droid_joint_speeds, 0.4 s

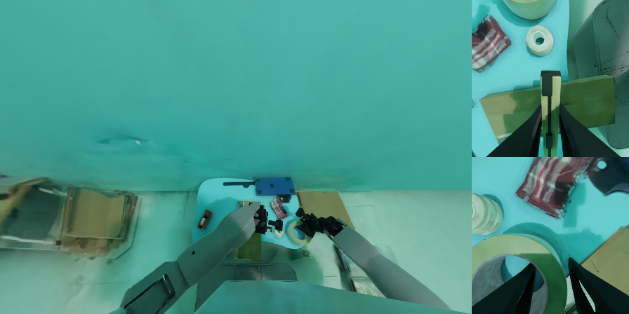R joints 15 -43 22 91 -4 -29 30, 367 -305 28, 27 32 -91, 76 -65 0, 45. L joints 8 19 -53 -95 -53 35 75, 336 -70 105, -6 -22 -97, -97 25 1, 22. Torso joints -555. Base. Camera 160 61 932, 60 0 -80, 0 -100 0

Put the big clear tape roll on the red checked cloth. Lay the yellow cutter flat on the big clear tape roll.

[0.00, 0.01, -0.01, 0.02, 0.00, -0.01, 0.00, 0.50, 0.00, 0.00, 0.00, 0.00, -0.01, 0.00, 0.00, 1.00, 0.000, 0.000, 0.000, 0.000]
